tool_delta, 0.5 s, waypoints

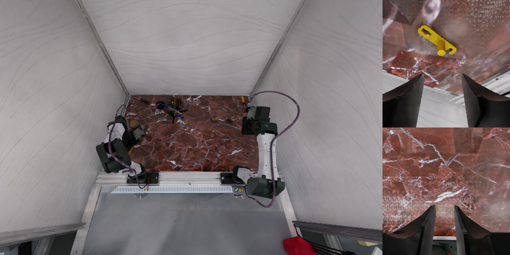R 339 734 416, -1 82 58, 100 -1 2, 23. L -423 890 373, -1 100 -1, 60 0 -80, 44. Camera 964, 1 86 51, 100 -1 0

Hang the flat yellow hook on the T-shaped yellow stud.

R500500500500500500501 L497496530501501499501
